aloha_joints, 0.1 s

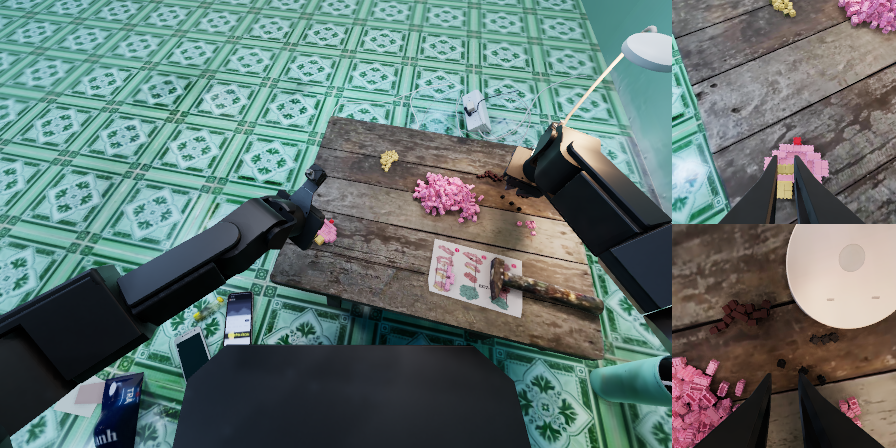R joints -30 32 32 -73 -49 -44 67, 609 -359 46, 26 -7 -96, -48 -88 -7, 21. L joints 22 -29 -56 96 34 9 -43, 529 64 57, 53 -44 -73, -66 -75 -2, 12. Torso joints 273. Base. Camera 217 24 570, 50 1 -87, 0 -100 0
[0.389, -0.511, -0.975, 1.680, 0.594, 0.165, -0.743, 0.12, -0.517, 0.557, 0.552, -1.273, -0.847, -0.763, 1.178, 0.21, 0.273, 0.000, 0.000, 0.000]

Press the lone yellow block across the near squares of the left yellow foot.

[0.389, -0.514, -0.975, 1.668, 0.604, 0.149, -0.731, 0.09, -0.566, 0.522, 0.563, -1.212, -0.826, -0.872, 1.242, 0.22, 0.273, 0.000, 0.000, 0.000]
